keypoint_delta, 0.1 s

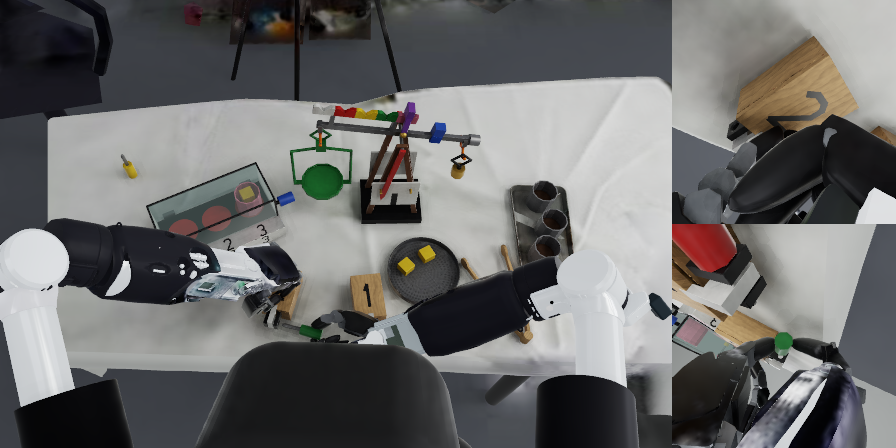R -34 874 281, -66 59 47, -19 47 -86, 14, tips 20 5 147, 12 46 144, 0 30 93, -13 21 91, -33 33 93. L -87 852 332, 23 97 -13, 76 -10 64, 0, tips 17 25 143, 28 51 134, 28 31 78, 40 30 74, 52 32 72. Camera 895, 0 88 48, 100 0 0

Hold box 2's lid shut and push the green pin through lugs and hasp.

R499499501498506488503493512t500500500i500500500 L500504499500501500500501500t500500500i500500500m500500500
